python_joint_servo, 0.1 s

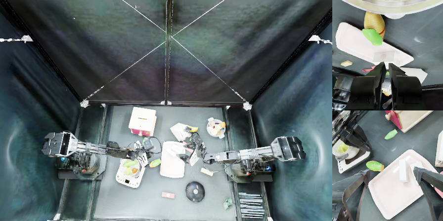R joints 3 -21 50 -76 23 116, 51 -87 185, 33 78 -54, 74 -56 -37, 69. L joints 3 -8 46 35 12 -59, 45 80 98, 15 -64 -76, 89 43 -19, 2. Camera -203 10 1244, 43 -1 -90, 1 -100 1
right.servo_j([0.060, -0.365, 0.865, -1.323, 0.407, 2.027])
right.gripper.move(0.069)
left.servo_j([0.051, -0.134, 0.795, 0.617, 0.206, -1.032])
left.gripper.move(0.002)

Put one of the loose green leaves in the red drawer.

left.servo_j([0.074, -0.141, 0.789, 0.673, 0.330, -1.222])
